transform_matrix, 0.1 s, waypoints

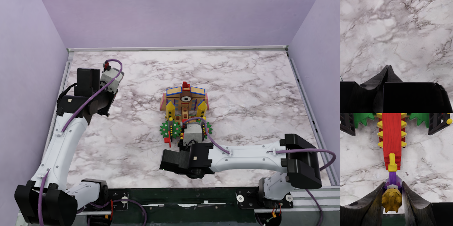R 139 -26 94, 67 -1 -74, 2 -100 3, 23. L 297 271 202, 64 -14 -75, -42 -88 -20, 0. Camera -166 52 944, 50 -1 -87, -1 -100 0
right matrix: 0.745 0.016 0.667 0.139 0.032 -0.999 -0.012 -0.026 0.667 0.030 -0.745 0.094; gripper: 0.023
left matrix: 0.639 -0.422 0.643 0.297 -0.447 -0.884 -0.136 0.271 0.626 -0.201 -0.754 0.202; gripper: 0.000

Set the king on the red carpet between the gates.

right matrix: 0.727 0.016 0.687 0.141 0.023 -1.000 0.000 -0.026 0.686 0.016 -0.727 0.107; gripper: 0.000
left matrix: 0.635 -0.431 0.642 0.297 -0.451 -0.881 -0.145 0.271 0.628 -0.197 -0.753 0.202
